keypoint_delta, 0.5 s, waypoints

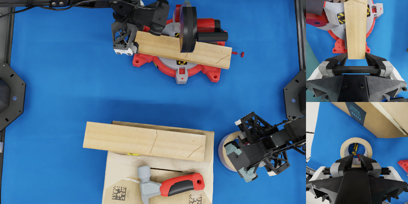R 255 736 44, -15 99 -9, -50 1 87, 20. L -39 726 350, 27 96 -6, -20 0 -98, 60. Camera 784, 1 97 23, 100 -1 0

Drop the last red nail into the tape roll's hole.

R506446516492498503499499496 L501500498503500515497500485
